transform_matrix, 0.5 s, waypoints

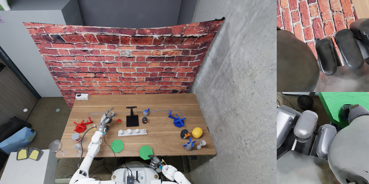R 306 -132 23, 51 85 -8, 16 0 99, 6, tips -57 -155 224, -57 -168 224, -30 -139 134, -6 -137 139, 10 -146 127. L 649 186 199, 33 -92 19, 88 23 -42, 95, tips -73 119 217, -77 232 215, -28 153 120, -7 157 116, 12 162 110. Camera -71 -41 1339, 65 0 -76, -2 -100 -1
right matrix: -0.844 0.160 0.512 0.306 0.519 0.001 0.855 -0.132 0.137 0.987 -0.084 0.023; gripper: 0.006; thumb: -0.057 -0.155 0.224; index: -0.057 -0.168 0.224; middle: -0.030 -0.139 0.134; ring: -0.006 -0.137 0.139; little: 0.010 -0.146 0.127
left matrix: -0.349 0.876 0.332 0.649 -0.303 0.230 -0.925 0.186 -0.887 -0.424 0.185 0.199; gripper: 0.095; thumb: -0.073 0.119 0.217; index: -0.077 0.232 0.215; middle: -0.028 0.153 0.120; ring: -0.007 0.157 0.116; little: 0.012 0.162 0.110

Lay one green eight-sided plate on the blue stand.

right matrix: -0.845 0.154 0.512 0.356 0.519 0.009 0.854 -0.153 0.127 0.988 -0.088 0.082; gripper: 0.000
